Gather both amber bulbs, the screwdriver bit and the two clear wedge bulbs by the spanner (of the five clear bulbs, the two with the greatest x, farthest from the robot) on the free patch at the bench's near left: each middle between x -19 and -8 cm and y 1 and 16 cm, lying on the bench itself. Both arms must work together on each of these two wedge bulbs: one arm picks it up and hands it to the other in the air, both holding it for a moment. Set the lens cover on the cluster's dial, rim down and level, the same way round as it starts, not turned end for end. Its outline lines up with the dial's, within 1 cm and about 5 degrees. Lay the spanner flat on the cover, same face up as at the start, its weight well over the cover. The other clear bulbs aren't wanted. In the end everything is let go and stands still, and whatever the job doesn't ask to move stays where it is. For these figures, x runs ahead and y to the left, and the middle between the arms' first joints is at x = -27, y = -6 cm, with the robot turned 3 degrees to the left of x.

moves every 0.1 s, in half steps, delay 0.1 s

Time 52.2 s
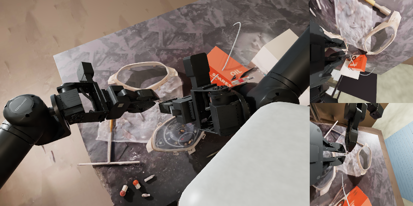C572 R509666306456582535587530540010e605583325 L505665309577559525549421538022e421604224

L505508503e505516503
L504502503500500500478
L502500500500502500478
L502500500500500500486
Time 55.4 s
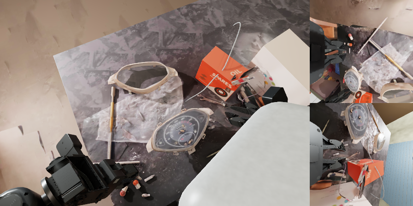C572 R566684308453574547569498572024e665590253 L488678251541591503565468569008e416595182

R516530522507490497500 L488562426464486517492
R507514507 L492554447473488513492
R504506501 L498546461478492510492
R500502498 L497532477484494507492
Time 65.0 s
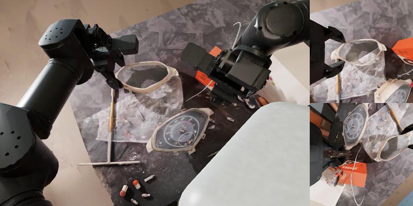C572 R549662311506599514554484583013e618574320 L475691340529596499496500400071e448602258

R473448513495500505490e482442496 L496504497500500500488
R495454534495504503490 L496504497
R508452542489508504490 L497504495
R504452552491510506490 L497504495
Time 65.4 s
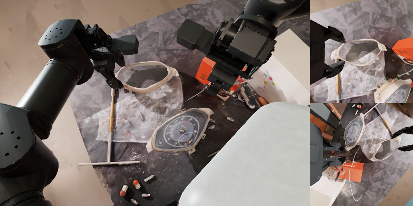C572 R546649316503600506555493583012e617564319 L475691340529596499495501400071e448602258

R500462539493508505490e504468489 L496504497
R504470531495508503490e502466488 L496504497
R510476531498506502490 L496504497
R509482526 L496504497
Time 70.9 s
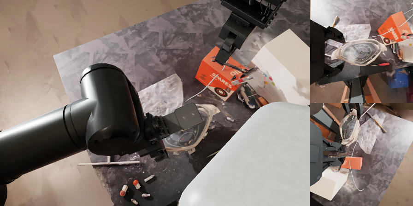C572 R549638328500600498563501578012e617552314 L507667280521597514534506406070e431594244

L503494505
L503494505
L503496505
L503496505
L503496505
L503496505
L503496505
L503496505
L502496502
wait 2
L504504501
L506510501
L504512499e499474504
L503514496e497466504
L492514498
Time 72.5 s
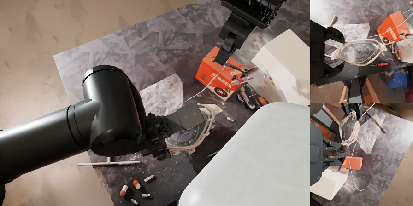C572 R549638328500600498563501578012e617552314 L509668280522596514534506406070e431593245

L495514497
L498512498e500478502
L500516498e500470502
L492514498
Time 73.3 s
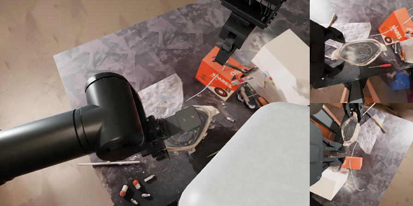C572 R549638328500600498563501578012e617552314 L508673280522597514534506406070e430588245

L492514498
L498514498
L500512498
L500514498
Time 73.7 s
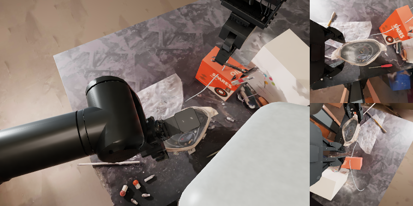C572 R549638328500600498563501578012e617552314 L508676280521597515534507406070e430585245

L500514498e503492505
L500512498e503490505
L498506500
L500500500
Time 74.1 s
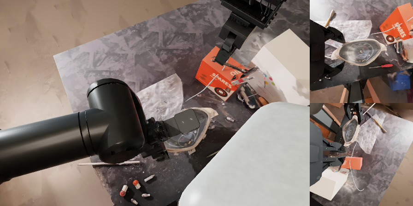C572 R549638328500600498563501578012e617552314 L508678280522596514534506406070e430585245

hold
hold
hold
hold
L498500500500500500523
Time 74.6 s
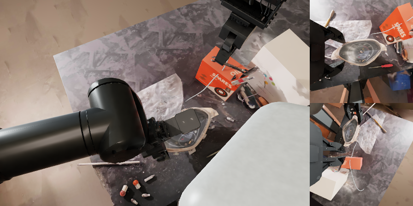C572 R549638328500600498563501578012e617552314 L508678280522597514534506406070e430585245

L498500500500500500523
L500500500500500500519
L500500500500500500509
hold
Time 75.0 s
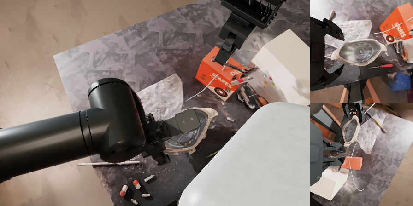C572 R549638328500600498563501578012e617552314 L508678280522597514534506406091e430585245

hold
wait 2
L498490498
L496478497
R490508488500492502490 L490452498
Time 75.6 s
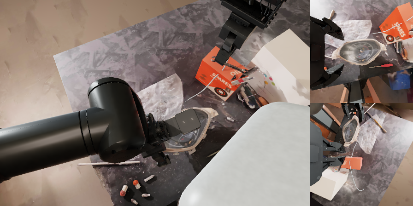C572 R549638328500600498563501578012e616552315 L508676280522597514534506406092e429583244

R483518474501484504490e490490500 L484434497
R461538441503468507490e480494506 L450438494
R449552420507456506490 L421450486
R437562400509448508490 L398470479
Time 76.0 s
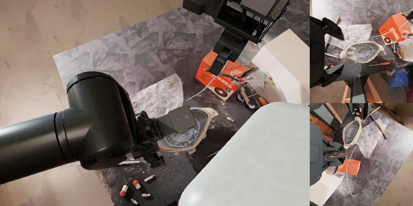C572 R543644321496600501549501587012e614552315 L502665278522597513534505406092e425577237

R431564396510446510490 L391482476
R432564394512448511490 L386488469
R433564397514450511490 L390490468
R449558410515458509492 L404494470
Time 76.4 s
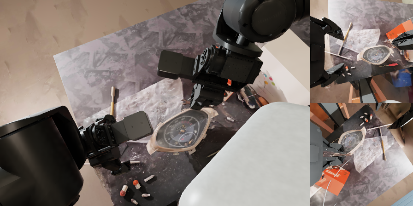C572 R528657302487599508515494599004e601556320 L479661274522597515533507406092e415576213

R458550424513464507500 L420498474
R470538445511474504500 L447498481
R500500500500500500500 L500500500500500500500
R500500500500500500500 L500500500
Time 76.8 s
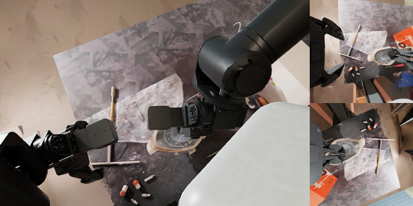C572 R521666289481597513495486599000e587560323 L466660270521597514534506406092e413577194

R487502502505498503500 L492498498
R499506485 L493502494
hold
hold
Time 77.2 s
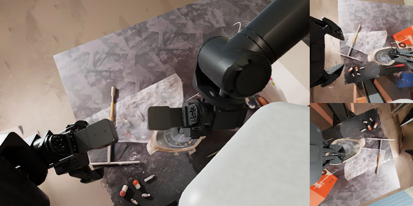C572 R520666290480597514494484599000e588560323 L465660270521597515533507406092e413577194

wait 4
R505486503500500500514
R511472504500500500508
R533462519492518500520
R555460531482536498515
R558478536482542498521
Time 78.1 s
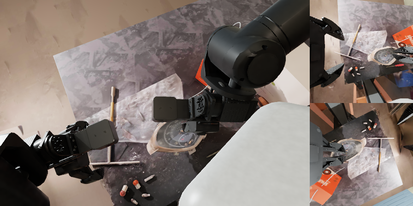C572 R525660292482598511503489599013e595558322 L465660270521597515533507406092e413577194

R551494533482542496514
R536502522486530497512
R521502517494518499506
R513502505496508499500
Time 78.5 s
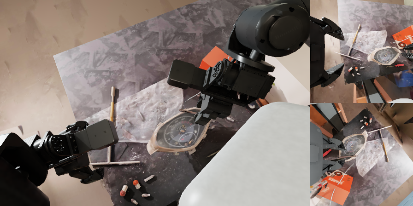C572 R534658297486599504528500596032e610559320 L465660270521597515533507406092e413577194

R505500503
hold
hold
hold
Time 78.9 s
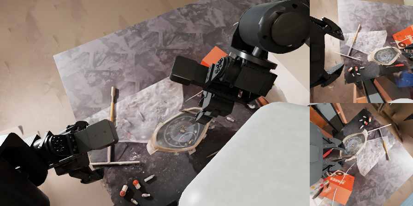C572 R535658298486599504529501596032e611560320 L465660270521597515533507406092e413577194

hold
R502504500505500495500
R500506500510500492500
R498512498517498487496
R500516498524498480500
R501518494527498477492
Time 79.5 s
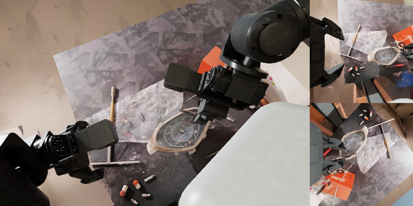C572 R534660298495599516530486594030e601557321 L465660270521597515533507406092e413577194

R502518492527496477494
R501514494515496485500
R501512494515498487494
R500512502522500484495
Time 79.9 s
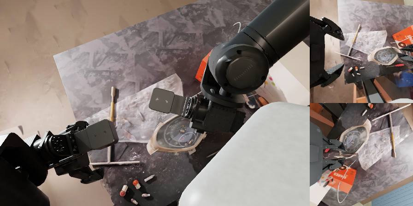C572 R534662298506595530526470592025e585554320 L465660270521597515533507406092e413577194

R501514494517498485500
R500512498515498487495e427488477
R500512498515498487500e424488472
R498506502514498491500
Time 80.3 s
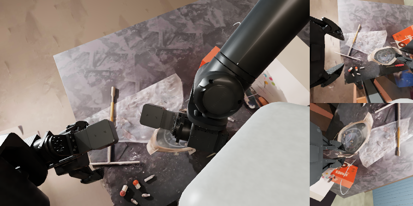C572 R534665297515590541522456587019e570553318 L465660270521597515533507406092e413577194

R500504502509500494500
hold
hold
hold
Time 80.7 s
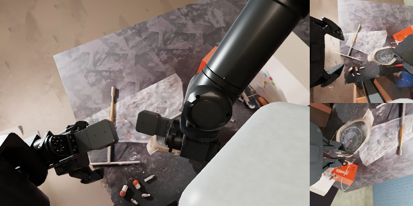C572 R533665298518587546520451585018e563553315 L465660270521597515533507406092e413577194

hold
R502504500500500498494
R504508503500500498494
R503512505500500500495
R503514507
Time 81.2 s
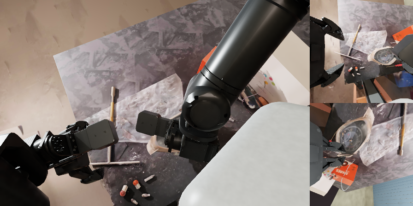C572 R534666298519586547520450585013e563553315 L465660270521597515533507406092e413577194

R503512505
R503510505
R501508504
R501508504
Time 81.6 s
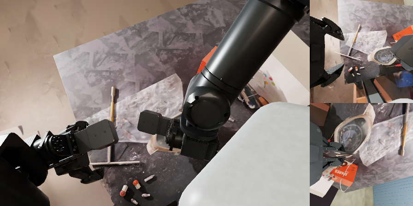C572 R534669299519586547520450585012e563555316 L465660270521597515533507406092e413577194

R500506502
R500504500
R500504502
R500504502
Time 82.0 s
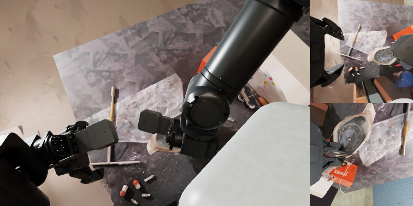C572 R535670300519587547520450584012e563555316 L465660270521597515533507406092e413577194

R500504502
R502504500
R500500500
hold
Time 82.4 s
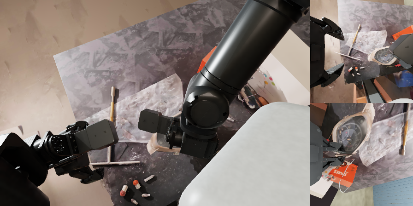C572 R535670300519586547520450584012e563556316 L465660270521597515533507406092e413577194

hold
hold
R500500500500500500495
R500500500500500500495
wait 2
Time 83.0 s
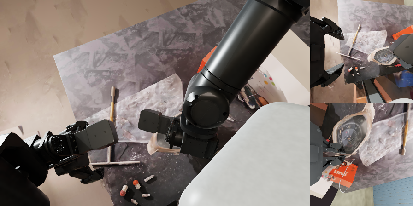C572 R535670300519586547520450584005e563555316 L465660270521597515533507406092e413577194

hold
hold
hold
R500500500500500500495
R500500500500500500495
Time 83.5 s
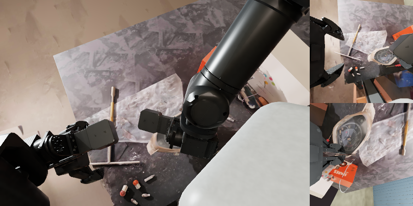C572 R535670300519586547520450584005e563555316 L465660270521597515533507406092e413577194

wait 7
R500498500
R500494500
R500488500
R498484500
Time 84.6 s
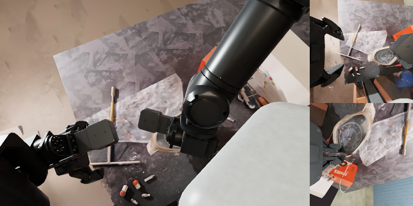C572 R535669300519586547520450584004e563555316 L465660270521597515533507406092e413577194

R498484498
R498486500
R498492500
R498496500
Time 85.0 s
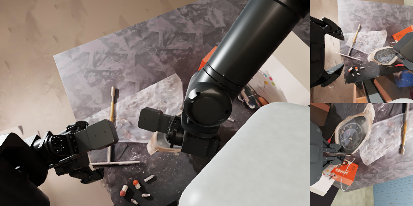C572 R535667300519587546520450584004e565553316 L465660270521597515533507406092e413577194

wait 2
R496498497495498503496
R497496495491496504496
R493494493482494509496
R490492490473492511496
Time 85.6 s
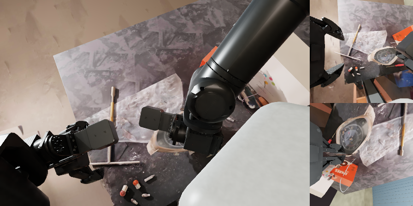C572 R535666299516589542519456588004e568553317 L465660270521597515533507406092e413577194

R487490491471494514496
R485490491470494516496
R486490489469492514496
R485490491469492514496
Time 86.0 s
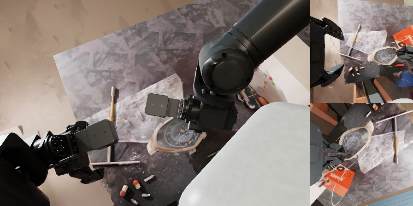C572 R533665296504598518515481597004e584554320 L465660270521597515533507406092e413577194

R484490491469492514496
R486492489467490512496
R486494489467490510496
R485494491468490508496
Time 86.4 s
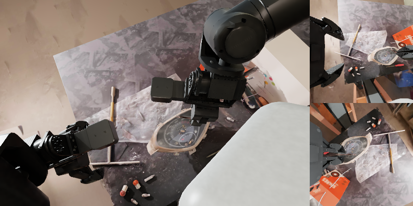C572 R531663293497600497509503600004e593558322 L465660270521597515533507406092e413577194

R484496489469486504496
R484498489469484500496
R484502487470482496496
R484504489471480494496
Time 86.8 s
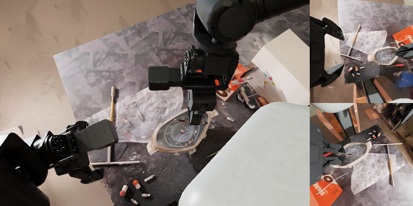C572 R529663290499596471496529596004e591565324 L465660270521597515533507406092e413577194

R482506488473478491496
R482508486476476489496e433520501
R483508484478476487496e428508494
R491510492482476486496
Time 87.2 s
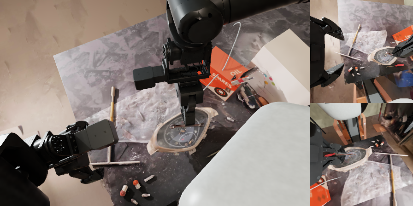C572 R526664288511589456484545588004e582571325 L465660270521597515533507406092e413577194

R495508495489486492496
R496508491489486492496e454482487
R493506493484480487496e437476479
R502508502492484488496
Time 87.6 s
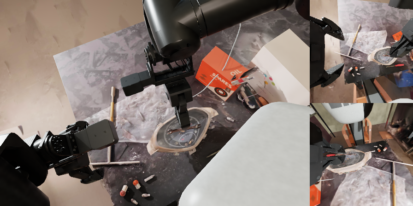C572 R524665286523582448477556579004e571571323 L465660270521597515533507406092e413577194

R500510502494488491496
R498506498489486492496
R498506498493488493496
R500506500497494495496
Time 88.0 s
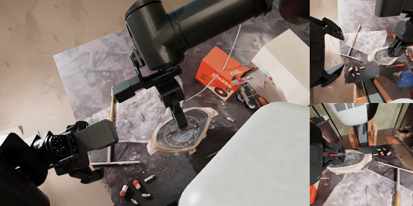C572 R524666286534577446473563573004e563570320 L465660270521597515533507406092e413577194

hold
hold
hold
hold
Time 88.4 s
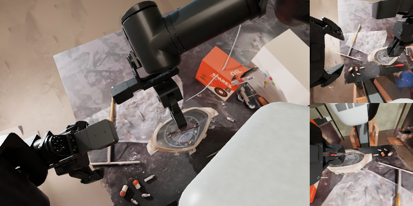C572 R524666286536576446472564571004e561570319 L465660270521597515533507406092e413577194

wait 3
R500502500
R500506500
R500506500
R500506502
R500506502
R500506500
